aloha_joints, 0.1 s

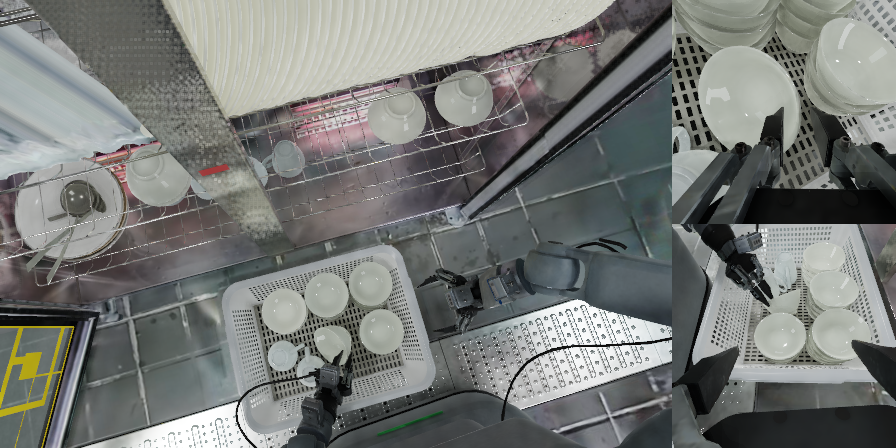R joints -1 16 -75 115 35 -2 -32, 269 -112 272, 0 71 -70, 100 0 0, 101. L joints 105 -71 -22 -102 -10 13 22, 220 91 91, 54 -52 -66, -46 -84 29, 24. Camera 296 95 1318, 21 -7 -98, -32 -95 0
[1.836, -1.248, -0.379, -1.787, -0.177, 0.220, 0.382, 0.24, -0.015, 0.271, -1.316, 2.002, 0.605, -0.033, -0.560, 1.00]

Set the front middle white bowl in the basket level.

[1.824, -1.251, -0.374, -1.776, -0.176, 0.222, 0.380, 0.20, -0.015, 0.271, -1.316, 2.002, 0.605, -0.033, -0.560, 1.00]
